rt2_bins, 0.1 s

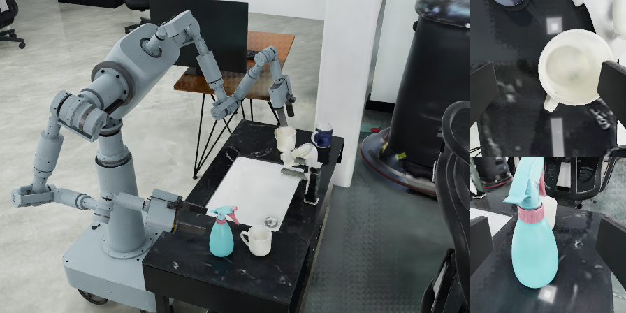R 417 -397 148, 90 31 -32, 33 -94 1, 88. L 503 347 139, 28 -1 -96, -5 -100 -1, 88. Camera 922 -1472 1206, -28 78 -56, 94 34 0

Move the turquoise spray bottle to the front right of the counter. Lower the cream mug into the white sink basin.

0 126 130 132 131 118 124 1 128 128 128 128 128 128 1
